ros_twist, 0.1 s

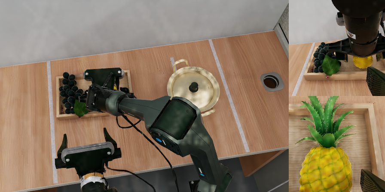R 341 102 44, 45 -7 -89, -9 -100 3, 84. L 175 171 155, 96 9 -28, 6 -99 -12, 100. Camera -127 55 973, 44 -7 -90, -15 -99 0

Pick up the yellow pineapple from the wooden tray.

right_twist: {linear: {x: 0.003, y: 0.001, z: -0.007}, angular: {x: -0.01, y: 0.00, z: 0.04}}
right_gripper: {position: 0.044}
left_twist: {linear: {x: 0.000, y: 0.000, z: 0.000}, angular: {x: 0.00, y: 0.00, z: 0.00}}
left_gripper: {position: 0.100}
